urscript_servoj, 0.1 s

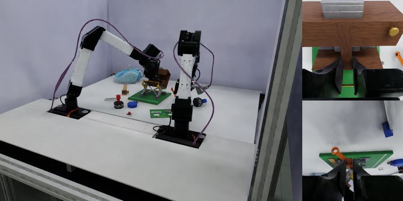R joints 12 120 91 -58 -15 105, 390 -139 52, -1 26 -96, -100 3 2, 12. L joints -43 112 80 -12 -33 -27, 420 19 106, 82 -2 -58, -3 -100 0, 16. Camera -878 -591 513, 84 41 -36, 44 -90 0
servoj([0.2117, 2.0942, 1.5874, -1.0114, -0.2614, 1.8313]) # right
rq_move(224) # right
servoj([-0.7578, 1.9465, 1.4042, -0.2080, -0.5696, -0.4720]) # left
rq_move(213) # left

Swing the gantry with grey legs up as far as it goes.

rq_move(255) # right
servoj([-0.8226, 1.8617, 1.1972, 0.0908, -0.7076, -0.4014]) # left
rq_move(255) # left
